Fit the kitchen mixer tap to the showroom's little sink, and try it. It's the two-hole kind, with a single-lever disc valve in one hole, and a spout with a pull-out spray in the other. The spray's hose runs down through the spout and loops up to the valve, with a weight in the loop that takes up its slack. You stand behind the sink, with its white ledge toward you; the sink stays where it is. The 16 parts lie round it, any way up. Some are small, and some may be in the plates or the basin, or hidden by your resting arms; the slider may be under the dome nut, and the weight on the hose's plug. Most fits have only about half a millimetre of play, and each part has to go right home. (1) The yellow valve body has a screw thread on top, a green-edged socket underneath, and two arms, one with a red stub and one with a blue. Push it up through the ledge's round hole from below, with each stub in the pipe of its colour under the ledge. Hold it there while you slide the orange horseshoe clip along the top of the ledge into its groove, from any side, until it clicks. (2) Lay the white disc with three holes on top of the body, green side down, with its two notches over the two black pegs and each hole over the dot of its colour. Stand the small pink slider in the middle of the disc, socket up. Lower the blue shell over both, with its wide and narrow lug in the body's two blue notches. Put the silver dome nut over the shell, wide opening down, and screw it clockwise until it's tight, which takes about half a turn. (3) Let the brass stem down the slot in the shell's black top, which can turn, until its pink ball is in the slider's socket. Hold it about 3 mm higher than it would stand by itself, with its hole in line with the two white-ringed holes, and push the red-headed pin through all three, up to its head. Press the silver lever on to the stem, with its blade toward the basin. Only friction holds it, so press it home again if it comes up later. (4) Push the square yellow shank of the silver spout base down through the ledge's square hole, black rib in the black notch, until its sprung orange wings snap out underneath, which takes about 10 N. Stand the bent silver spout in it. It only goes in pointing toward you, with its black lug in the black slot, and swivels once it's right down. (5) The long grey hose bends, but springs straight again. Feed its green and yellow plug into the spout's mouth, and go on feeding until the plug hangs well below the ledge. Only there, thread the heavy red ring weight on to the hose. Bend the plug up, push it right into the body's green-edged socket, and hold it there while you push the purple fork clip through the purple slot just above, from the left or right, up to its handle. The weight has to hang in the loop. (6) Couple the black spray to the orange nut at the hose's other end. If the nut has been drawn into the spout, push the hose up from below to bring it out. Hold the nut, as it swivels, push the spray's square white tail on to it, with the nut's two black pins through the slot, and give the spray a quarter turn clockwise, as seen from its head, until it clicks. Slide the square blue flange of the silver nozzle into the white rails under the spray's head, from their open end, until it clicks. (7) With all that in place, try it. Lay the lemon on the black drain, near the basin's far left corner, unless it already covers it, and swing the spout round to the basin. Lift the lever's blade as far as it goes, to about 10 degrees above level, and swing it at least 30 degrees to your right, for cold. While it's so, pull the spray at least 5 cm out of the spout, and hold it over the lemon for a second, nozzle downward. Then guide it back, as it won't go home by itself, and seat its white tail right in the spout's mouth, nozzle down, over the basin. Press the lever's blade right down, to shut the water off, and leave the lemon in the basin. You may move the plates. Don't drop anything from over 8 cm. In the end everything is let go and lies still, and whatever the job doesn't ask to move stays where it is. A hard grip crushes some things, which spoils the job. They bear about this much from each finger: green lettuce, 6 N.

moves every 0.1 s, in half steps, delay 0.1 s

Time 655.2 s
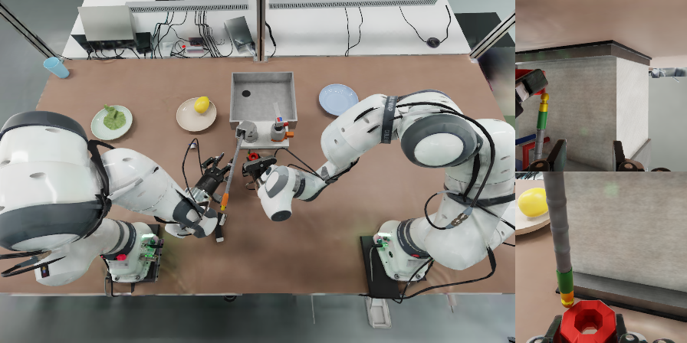C570 R492723350473551581595500532043e589600312 L467705344548510587413499549040e418579276

R500506500
hold
hold
hold
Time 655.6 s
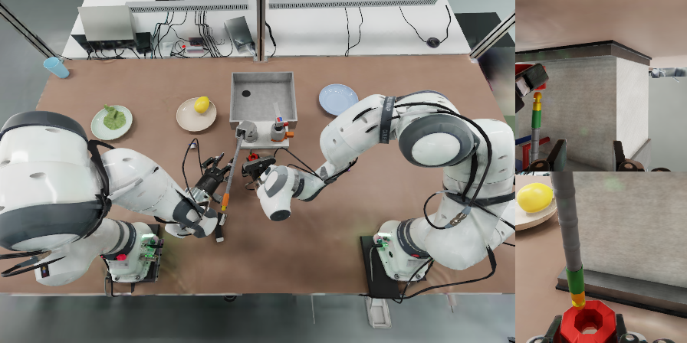C570 R492724350473552581595499532043e589601312 L467705344548510587413499549040e418579276

hold
R496498502
R491498507
R487498511
R484500511
R489500507
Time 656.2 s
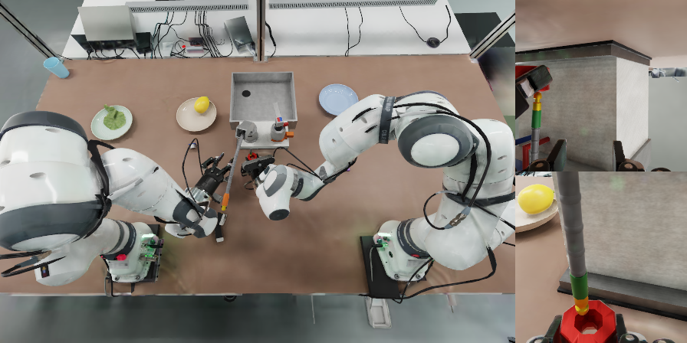C570 R491723351473552581595499532043e588601312 L467705344548510587413499549040e418579276

R493500503
R497496501
R500490500
R500482500
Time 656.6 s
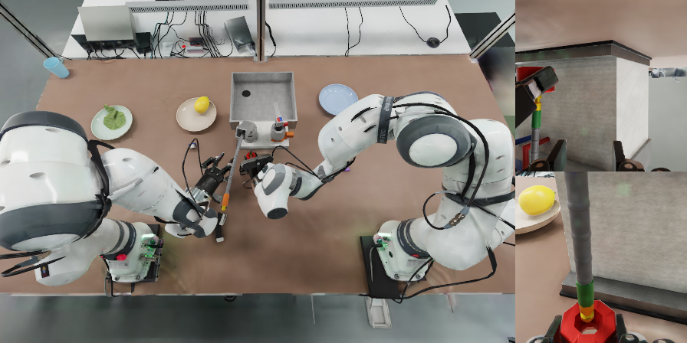C570 R489723351473552581595499532043e588602312 L467705344548510587413499549040e418579276

R500474500
R501466498
R504458498
R507444497505500503490
